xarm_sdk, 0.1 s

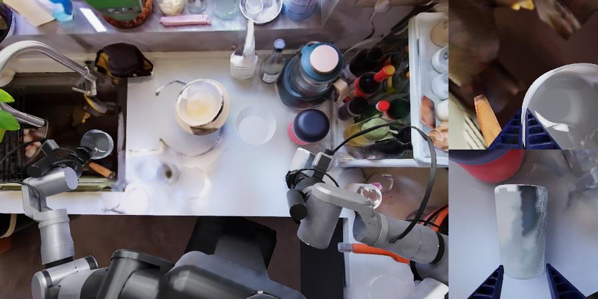R 323 -101 328, 31 -3 -95, -10 -100 0, 45. L 136 658 195, 30 32 -90, 89 -44 14, 5. Camera 285 108 1149, 4 7 -100, 35 -94 -5
right.set_servo_cartesian([323.1, -101.5, 327.9, 179.9, -18.1, -5.7])
right.set_gripper_position(367)
left.set_servo_cartesian([135.7, 658.1, 195.4, 171.4, -24.8, 67.4])
left.set_gripper_position(40)

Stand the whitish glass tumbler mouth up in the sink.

right.set_servo_cartesian([322.9, -101.4, 327.8, 180.0, -18.1, -5.7])
left.set_servo_cartesian([147.4, 661.6, 160.9, 171.0, -24.1, 70.6])
left.set_gripper_position(0)
